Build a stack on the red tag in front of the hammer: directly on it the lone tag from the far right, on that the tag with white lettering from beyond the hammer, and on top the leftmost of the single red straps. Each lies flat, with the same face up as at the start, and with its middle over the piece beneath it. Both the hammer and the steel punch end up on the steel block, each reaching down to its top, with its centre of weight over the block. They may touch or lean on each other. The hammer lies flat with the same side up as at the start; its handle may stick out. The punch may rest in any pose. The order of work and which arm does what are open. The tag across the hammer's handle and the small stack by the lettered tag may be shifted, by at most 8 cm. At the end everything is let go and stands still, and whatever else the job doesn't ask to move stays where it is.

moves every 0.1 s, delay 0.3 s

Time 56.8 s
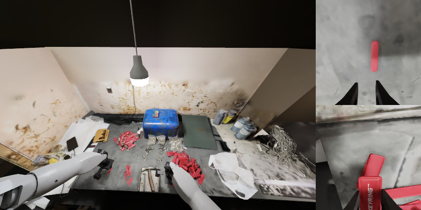C536 R521720303500600500514500599024e583656215 L395723324501600500402501522022e371595247 E500535

R495514496 L503515500
R493514494 L508513503e508514500
R498509499 L507510502e507512499
R500507501e483500491 L505511496
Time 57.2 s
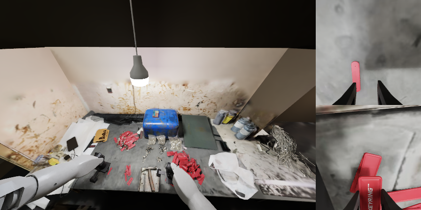C536 R523725304501600501515499599024e577657212 L388729320499600500402499522025e371597246 E500535

R500506501e480500489 L501511494
R496507498 L502508499
R494505496 L504505501
R499505499 L505505501
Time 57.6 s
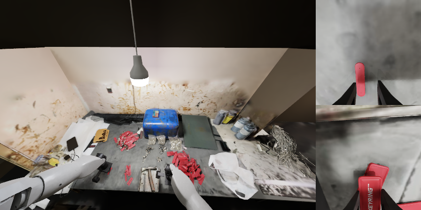C536 R522729304501600500514500599024e574657210 L390733321500600500403500523025e374600246 E500535

R501505500e489499494 L503506500
R501503500e489499494 L503505500
R497501499 L503503499
R497499500 L503503499
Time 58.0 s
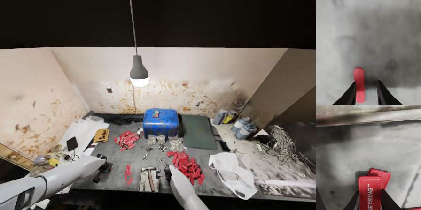C536 R521732303500600500514500599024e569658208 L390735321500600500403500522025e375602247 E500535

R500499501 L503503499
L504503499
L503503499
L503503499
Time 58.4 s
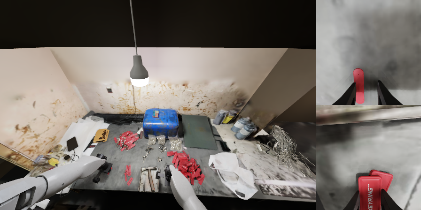C536 R521733303500600500515500599024e567658207 L390735321501600500402501522025e375602247 E500535

L504503499
R501497500 L503503499
R501494500 L503503499
R499495497 L503503499
R497496495 L504503499
R498498494e493498491 L503503499
R500502495e491498492 L503503499
R497504495 L503503499
R498502498 L504503499
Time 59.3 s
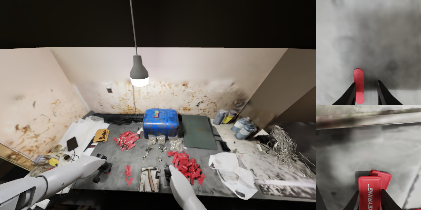C536 R521731303500600500514500599024e567658207 L390735321501600500402501522025e375602247 E500535

L504503499
L504503499
L503503499
L503503499
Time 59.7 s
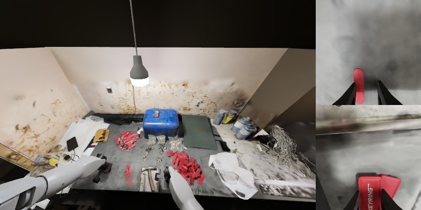C536 R520732301500600500514500599024e564657205 L390735321501600500402501522025e375602247 E500535

L504503499
L503503499
L503503499
R500499500500500500514 L503503499500500500495
R500499500500500500511 L503503499500500500495
R500499500500500500508 L503503499501501501494
L502503500501501501494
L501503499501501501494
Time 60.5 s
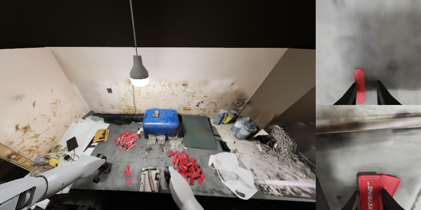C536 R520732301500600500514500599030e564657205 L390735321501600500402501522022e375602247 E500535

L500503500501500501494
L499503500501500502495
L498503500501500502495
L497503500501501502495
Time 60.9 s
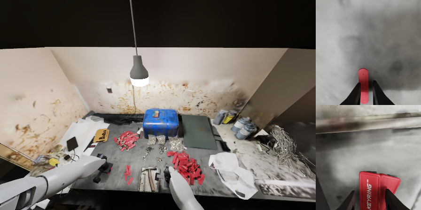C536 R520733301500600500514500599034e564657205 L391735321502600499403502522013e375602247 E500535

L496503500501501502495
L497503500501501502495
L499503500
L503502498
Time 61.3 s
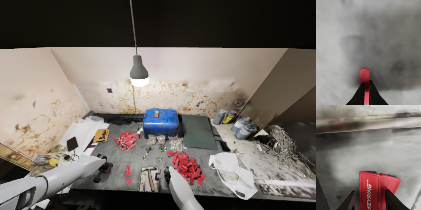C536 R520733301500600500514500599034e564657205 L391735321502600499402502522003e375602247 E500535

L502502498
L503502498500500500507
L502502498
L503502498
L502502498
L502502498
L503502498
L503502498
L502502498
R504498499503500500500 L502497498500500500531
R508497498504500500500 L502493498500500500531
R508497496503500500500 L499491499500500501521
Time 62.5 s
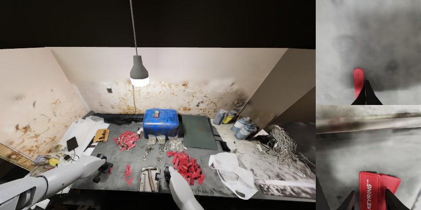C536 R520733301500600500514500599034e565657204 L390735322501600501403500522000e375602247 E500535

R509499495504499499500 L500493500
R509498497507499499500 L499494501
R508497496508499499500 L502495501
R506499494506499499500 L504496501
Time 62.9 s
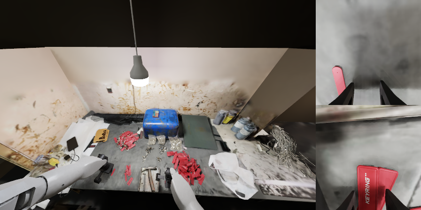C536 R522732301500600505514495599034e566657201 L393734321501600500403501524031e375602247 E500535

R505501495506499499500e499497483 L503499501
R504501498508499499500e497496483 L501501502
R502500497505499499500 L501500502
R498500495
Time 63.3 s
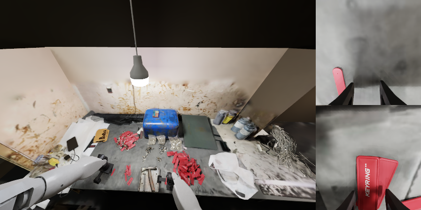C536 R525732301501599515512485598034e568657196 L393734320500600500403500523031e374601246 E500535

R498499498 L501498501
R499498499 L501498501
R499498500 L501498501
R499498500 L500498501
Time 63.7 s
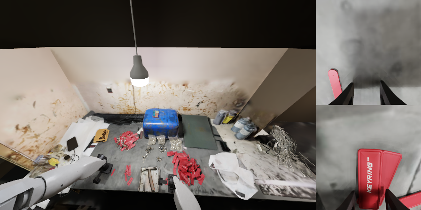C536 R526733300502598521512479597034e568656192 L391734320500600500403500523031e374601246 E500535

R499498500
R499498500
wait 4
L507496500500498500506
R500500500 L515493499500495500506
L520494497500497499500
L518499493
L513501494
R500500501 L510501495
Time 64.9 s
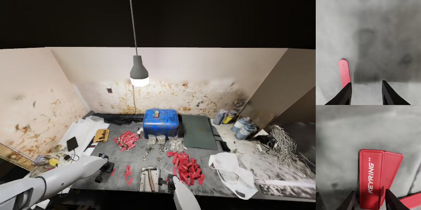C536 R526733300502598521512479597034e568656192 L396732322500600501402500518036e374602246 E500535

L506504496
L504506497
R500500500 L501508497
R500501500 L501508497
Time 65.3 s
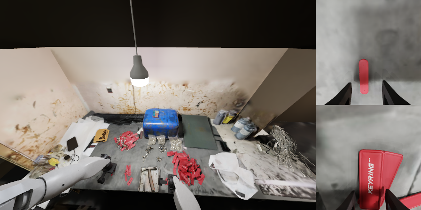C536 R526733300502598521512479597034e568656192 L400732320500600501402500518036e374602246 E500535

L502507498
R500501500 L501506499
L501504499
L501503498
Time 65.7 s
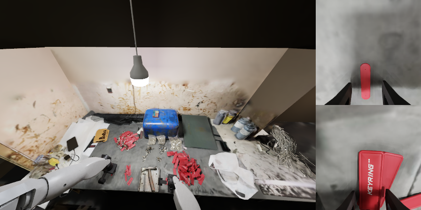C536 R526733300502598521511479597034e568656192 L400734320501600501402500518036e375603246 E500535

L500502498
L501502498
L501503498
L501503498
L501502498
L500502498
L501503498
L501503498
L501502498
R500499500500500500495 L500502498500501501495
R500498501500500500495 L501502498500501501495
R500498501500500500494 L502503498500501500494
R500499500500501500494 L502502498500500500494
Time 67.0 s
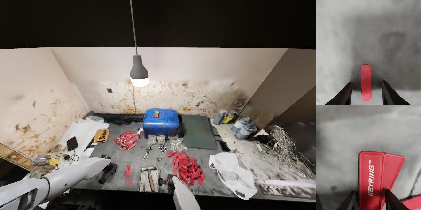C536 R526734300502598521511479597033e568656192 L400735321501600501402501518034e376604247 E500535

R500499499499501500494 L503502498500500500494
R500499499499500500494 L504502497500501500494
R501499500500500500494 L505502497500501499494
R501499500500500500495 L504502498499500499494
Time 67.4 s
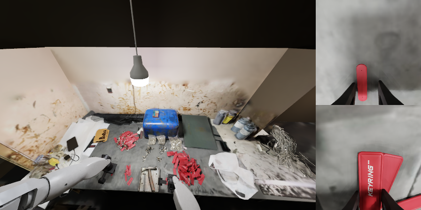C536 R526733300502598521511479597025e568656192 L399735321499600501402499518026e376604247 E500535

R500499500500500500495 L504502497499500499494
R500499500500500500507 L506502497499500499494
L507502497499500499494
L507502496499500498495
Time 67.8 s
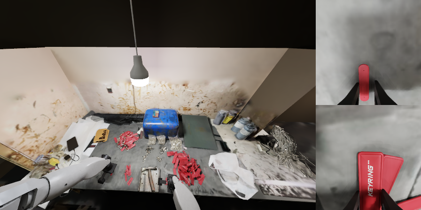C536 R526733300502598521511479597024e567656192 L398735321498600501402498518017e376604247 E500535

L508502496499500498495
L508502496499500498495
L508502496499500498495
L508502496499500498507
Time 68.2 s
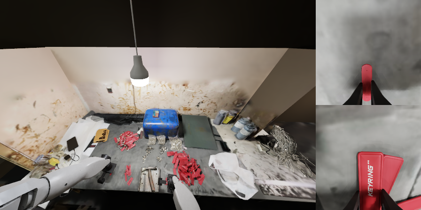C536 R526733300502598521511479597024e567656192 L397735321498600501402497518010e376604247 E500535

L508502496
L508502496
L508502496
L508502496
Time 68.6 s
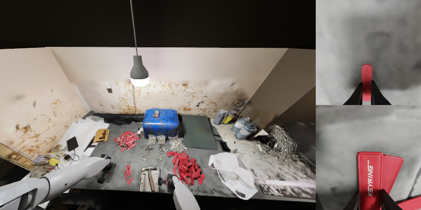C536 R526733300502598521511479597024e567656192 L397735321498600501402497518010e376604247 E500535

L508502496
L508502496
L508502496
L508502496
R500495499 L508498496
R500492500498501500500 L508494496
R502492502492504503500 L507483496
R503493507487508506500 L498474499
R504493513489508506500 L495464500500496501500
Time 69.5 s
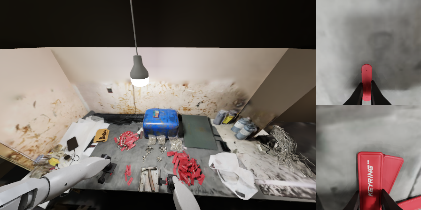C536 R525733299502598519512481597024e567656193 L401735321500600501402500518010e375603246 E500535

R502494514491506505500 L492458503501492502500
R500497508491505505500 L495455504501491501500
R499500504494504503500 L510465500500490500500
R498501501497502502500 L522475496500489500500e494487500
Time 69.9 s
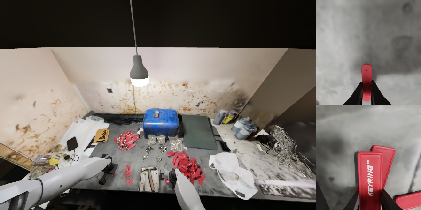C536 R528731302497600505521496598024e566657199 L404727318501600499401501516010e372600244 E500535

R498501499497501501500 L527481496500490500500e497490503
R499501499 L519486500500495500500
L515489506502495500500
R499498501 L513494504502494501500
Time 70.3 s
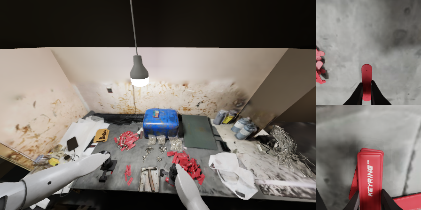C536 R527731303493600498525504597024e565657204 L407716317500600499400500500010e368594241 E500535

R499498501 L516496500500495500500
L517497500500497499500
R500499501 L512498499500497500500
L508498498
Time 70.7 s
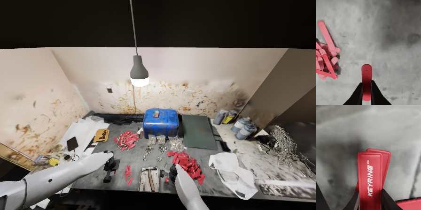C536 R527732302493600496525506597024e564657204 L414713317499600500400499492010e369594242 E500535

L506498498500497500500
R500500500 L507498500
L507498500500498500500
L507498499500498501500
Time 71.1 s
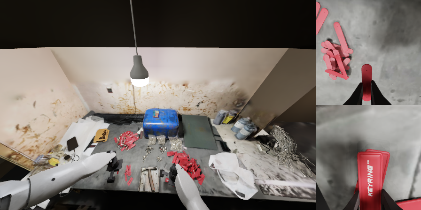C536 R527732302493600496525506597024e564657204 L419713317500600500401500488010e370595243 E500535

L505497500
L502497500
L499497501
L498498501
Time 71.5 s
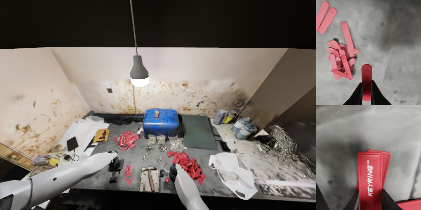C536 R527733302493600495525506597024e564657204 L422713317500600501401500485010e370596243 E500535

L498498501
L498497501
L499498500
L498498500
L498499500
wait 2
R500499499500500500514 L511498499500496500500
R500499500500500500513 L521498497500493500500
R500499500500500500508 L535499496500491499500
L543500494499490498500
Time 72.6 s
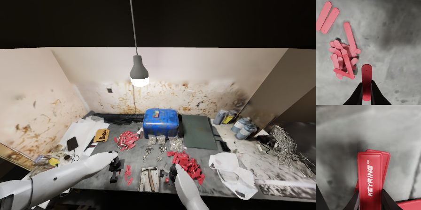C536 R527733302493600496525506597028e564657204 L422713317499600500402499482010e371597244 E500535

L542500494499490499500
R500491500 L540499495500490499500
R500483500 L540499495500490499500
R500478500 L539500494500490499500
